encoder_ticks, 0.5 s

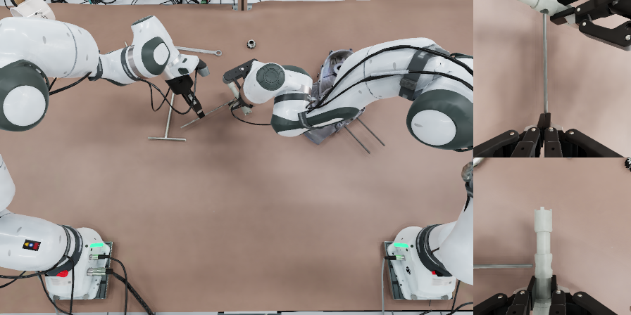R joints 26 42 21 -102 -50 158 54, 500 13 55, 32 20 -93, 51 -86 -1, 21. L joints -11 33 -19 -110 -26 128 48, 450 159 64, -41 -39 -83, -72 -43 55, 4. Camera -59 15 1046, 33 2 -94, 0 -100 -2
2348,2528,2286,891,1484,3848,2657,21,1923,2427,1827,798,1756,3501,2595,4

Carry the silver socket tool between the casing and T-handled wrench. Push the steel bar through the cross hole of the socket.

2347,2528,2286,890,1484,3848,2657,0,1914,2438,1829,819,1762,3495,2585,0
